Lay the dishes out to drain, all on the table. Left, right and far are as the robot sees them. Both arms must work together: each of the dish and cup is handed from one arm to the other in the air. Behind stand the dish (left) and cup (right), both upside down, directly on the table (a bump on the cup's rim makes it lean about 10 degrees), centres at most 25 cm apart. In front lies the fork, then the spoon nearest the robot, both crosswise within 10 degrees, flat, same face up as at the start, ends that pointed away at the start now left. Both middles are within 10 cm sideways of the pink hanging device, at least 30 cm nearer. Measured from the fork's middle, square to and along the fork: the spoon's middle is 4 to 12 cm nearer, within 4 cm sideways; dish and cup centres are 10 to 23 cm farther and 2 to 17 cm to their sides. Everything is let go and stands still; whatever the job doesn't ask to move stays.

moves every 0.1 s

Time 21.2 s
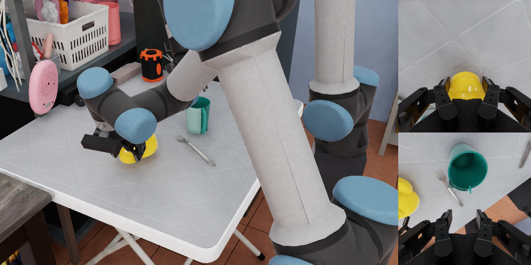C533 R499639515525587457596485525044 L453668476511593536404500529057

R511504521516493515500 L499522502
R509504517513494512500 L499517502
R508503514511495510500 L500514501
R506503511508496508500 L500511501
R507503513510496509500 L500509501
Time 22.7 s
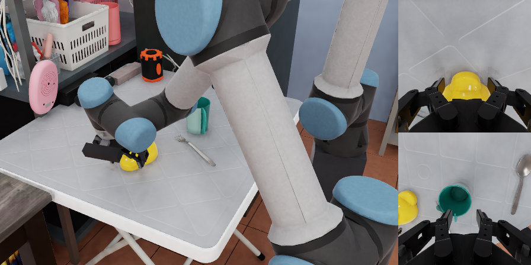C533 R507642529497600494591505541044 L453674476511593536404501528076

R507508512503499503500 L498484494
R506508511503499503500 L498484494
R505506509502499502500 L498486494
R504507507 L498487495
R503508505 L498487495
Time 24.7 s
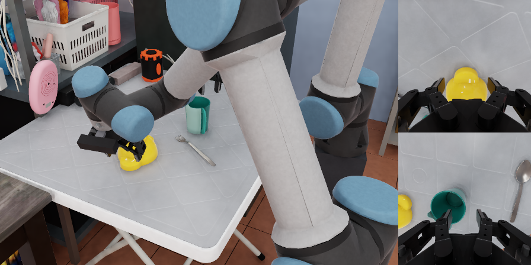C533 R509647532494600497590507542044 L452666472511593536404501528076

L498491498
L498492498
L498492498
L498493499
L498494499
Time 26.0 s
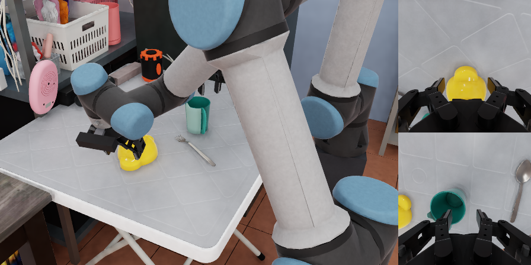C533 R509647532494600497590507542044 L452664472511593536404501528076

L499498500
hold
hold
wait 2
R500505500500501500500 L504498503503502502509
R500511499500503500500 L508495507506504505509
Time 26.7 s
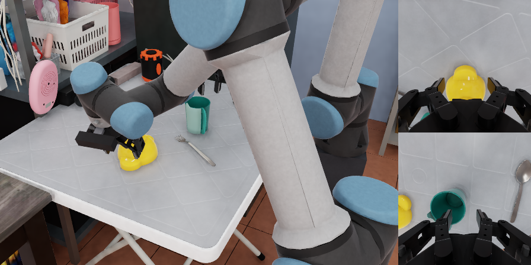C533 R509647532494600497590507542044 L451663472511592537404500528076

R499517499500504500500 L511492510509506507509
R500521498500504500500 L513491512511507507509
R500524498500503500500 L515490513512507508500
R500526497 L516489514512508508500
R500526497 L516489514512507508500
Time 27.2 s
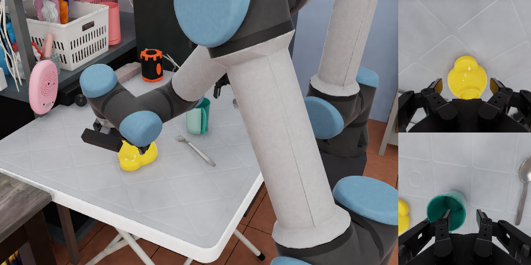C533 R509653532493600498592507539044 L454660476506588546407489534085

R500523497 L516489514512507508500
R500519497 L516490514512507508500
R501514497500500499460 L517490514512508508500
R501509497500500499460 L517489514512508508500
R501506497500500499460 L517489514512508509500
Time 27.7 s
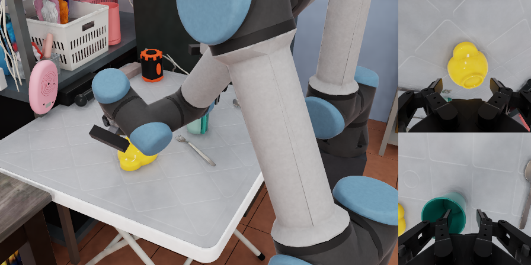C533 R508657532493600498592507538037 L459657480503582557411477539085

R501504497 L517489514513508509500
R502503497499500499470 L518489515513508509500
R502503497499500499485 L518489515513508509500
R502503497499500500494 L518490515513508509500
R502503498499500500494 L518491514513509508500
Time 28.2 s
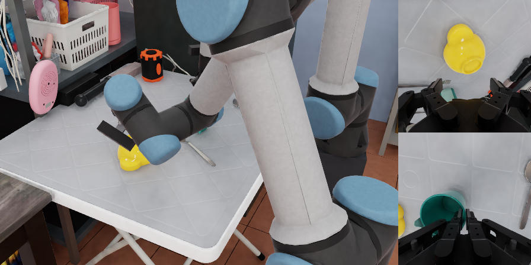C533 R508658532493600498592507538006 L463652484500573568417462541085

R501497498499500500494 L518491514512509508500
R501491498 L518492514512509508500
R501485498 L518492514512508508500
R500480498 L518492514512508508500
R498479498496498504494 L519492514512508508500
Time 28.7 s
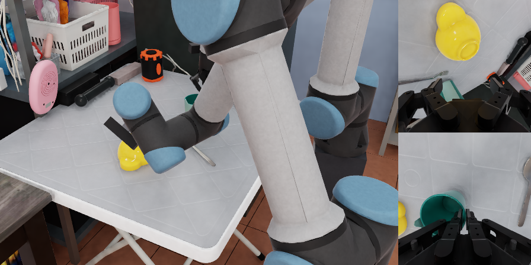C533 R509655532494600497592507538006 L468648489500564577425449542085

R496480498493497508494 L519492514513508509500
R495482498490496512494 L518493513512508508500
R494485499486495516494 L518493513512508508500
R494488498483494520494 L517493513512508508500
R493490498481493522494 L517493513511508508500
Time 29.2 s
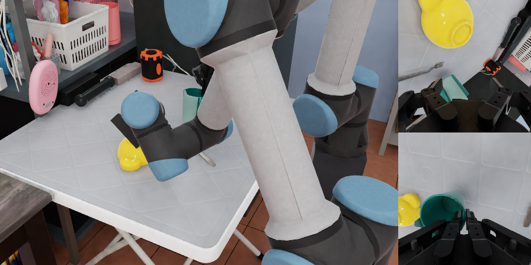C533 R507650531482597485589523540006 L472644493502553585433437540085

R493491497480493524494 L517493513511508508500
R493491497479493525494 L517493513511507508500
R493491497479493525494 L517493513511507507500
R493491498479493525494 L517493513512507507500
R493492498478493525494 L517493513512508507500
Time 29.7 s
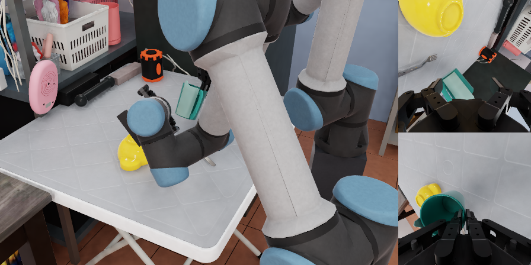C533 R505648530462586465577550539006 L476641496504543590441428537085

R494492498478493525494 L516492513512508508500
R494492498478493525494 L516492513511508508500
R493492499478493525494 L516492513511507508500
R493492499479494525494 L516493513511507508500
R494493500484495520494 L513495510509506506500
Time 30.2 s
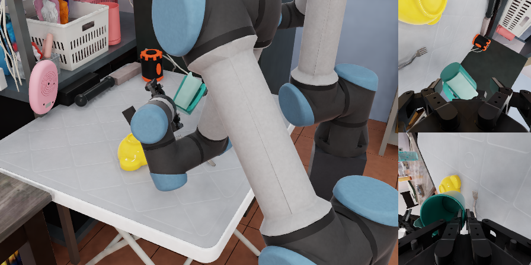C533 R503646529446561442556578529006 L481637500508531595451419531085

R495493500485496519494 L512496510508505505500
R495494501486496517494 L511496509508505505500
R496494501486496516494 L511496509507505505500
R496494501487496515494 L511497509507505505500
R496495501487496515494 L510497508506505504500
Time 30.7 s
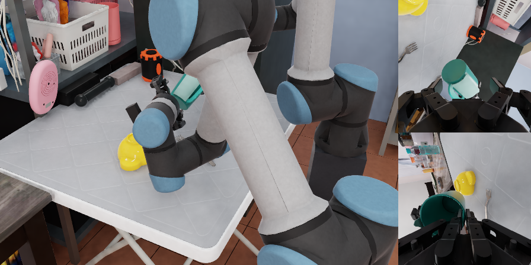C533 R502644529440541432540590519006 L484635503511523597457413526085

R496495501488496514494 L510498508506504504500
R497495501489497513494 L509498507505504503500
R497496501492498509494 L507499505504503503500
R498497501493498508494 L507500505504503502500
R498497501493498508494 L506500504503503502500
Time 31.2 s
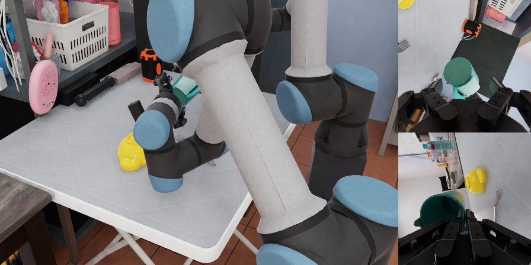C533 R501643528438526426528595510006 L486633504514518597461411522085

R498497501493498508494 L506500505503503502500
R498497501493498508494 L506500505503502502500
R498498501494499507494 L506501504503502502500
R498498501494499507494 L506501504503502502500
R498498501495499506494 L506501504503502502500
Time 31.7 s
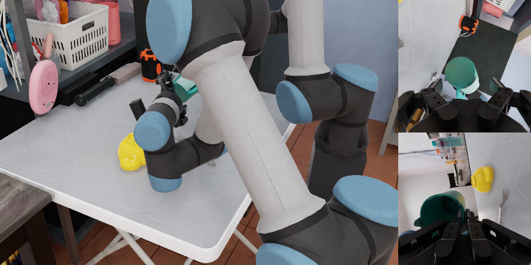C533 R500642528438517423521598505006 L487633505516515598464409520085

R499498501496499505494 L505502503
R499498501496499505494 L504502503
R499499501496499504494 L504502503501502501500
R499499501496499504494 L504502503
R498499501496499505494 L504502503502502501500
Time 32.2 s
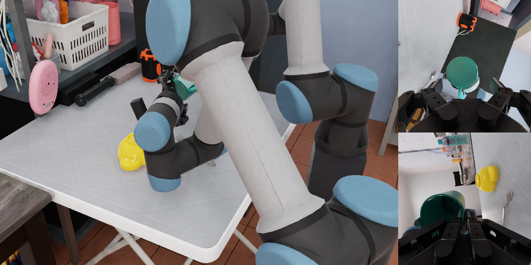C533 R500642528439510422516599501006 L488632506517513598466408519085

R498498500496499505494 L505502503
R498498500496499505494 L505502503502502501500
R498498500496499505494 L505502503
R499498500496498505494 L505502503502502501500
R499498500496498505494 L505501503
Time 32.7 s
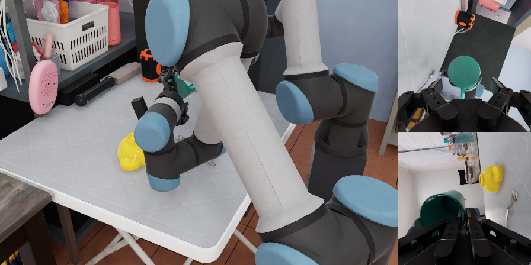C533 R500641528439504421511599497006 L489631507518511598467407517085

R499499500496499504494 L504502503
R499499500497499503494 L503502502
L503503502
L502504501
L502504501
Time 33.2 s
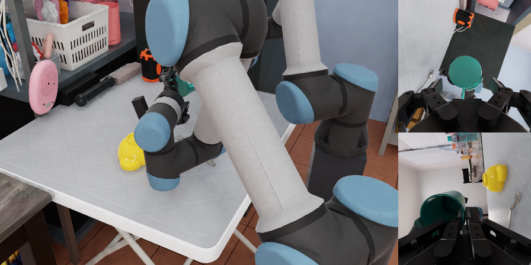C533 R499641529440500420508600494006 L489631507519510598468407516085

L502504501
L502504501
L502504501
L502504500
L501503500
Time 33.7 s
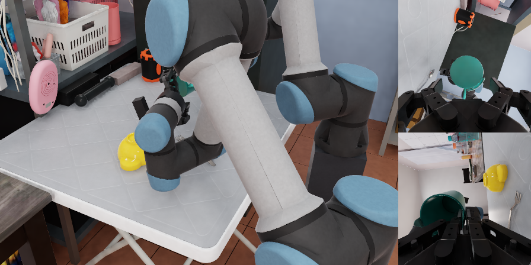C533 R499641528440499420508600494006 L490631508519510598468407516085

hold
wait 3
L501500505501500501500
L502500509
L502500513
L502500514
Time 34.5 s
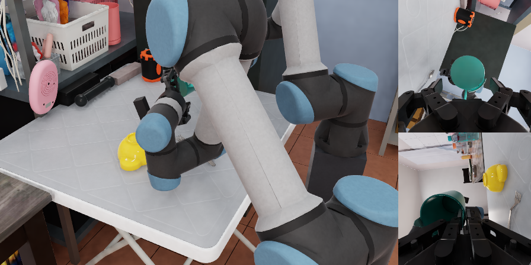C533 R499641529440500420508600494006 L490632509519510598468406516085

L502500515
L502501514500499501500
L502501513
L502501512
L502500511
